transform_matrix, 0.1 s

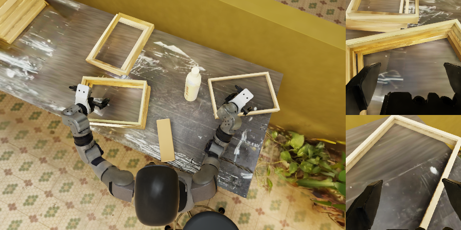R 362 -353 81, 50 -64 -59, -79 -62 0, 77. L 365 278 146, 72 -31 -62, -37 -93 3, 81. Camera 30 -41 917, 31 1 -95, 0 -100 -1
right matrix: 0.361 -0.787 0.501 0.362 -0.461 -0.618 -0.637 -0.353 0.811 -0.001 -0.585 0.081; gripper: 0.077
left matrix: 0.585 -0.369 0.723 0.365 -0.204 -0.929 -0.309 0.278 0.785 0.033 -0.618 0.146; gripper: 0.081

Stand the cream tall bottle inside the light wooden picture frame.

right matrix: 0.421 -0.486 0.766 0.380 -0.224 -0.874 -0.431 -0.300 0.879 0.010 -0.477 0.107; gripper: 0.081
left matrix: 0.584 -0.368 0.723 0.365 -0.204 -0.929 -0.309 0.278 0.785 0.033 -0.618 0.146
